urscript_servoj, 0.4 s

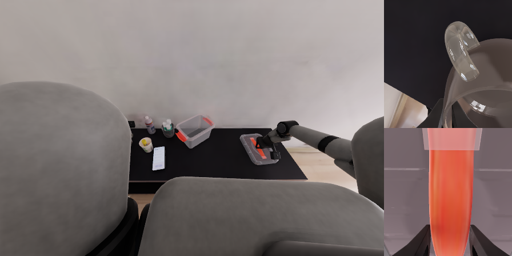R joints -29 54 -38 -78 -122 -53 3, 486 -373 27, 22 3 -98, -15 99 -1, 30. L joints -43 48 -46 -40 -8 2 -45, 516 550 63, 23 12 -96, -85 -45 -26, 6. Torso joints 280. Base. Camera 61 60 623, 70 2 -72, 4 -100 0
servoj([-0.5066, 0.9387, -0.6642, -1.3697, -2.1326, -0.9313, 0.0567]) # right
rq_move(170) # right
servoj([-0.7429, 0.8434, -0.7979, -0.6942, -0.1432, 0.0302, -0.7903]) # left
rq_move(239) # left
set_torso([0.280])
set_base([0.000, 0.000, 0.0000])

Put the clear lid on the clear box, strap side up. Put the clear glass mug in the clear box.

servoj([-0.5127, 0.9469, -0.6688, -1.3805, -2.1118, -0.9403, 0.0545]) # right
rq_move(255) # right
servoj([-0.7645, 0.8723, -0.8648, -0.7328, -0.0871, 0.0463, -0.7909]) # left
rq_move(255) # left
set_base([0.000, 0.000, 0.0003])
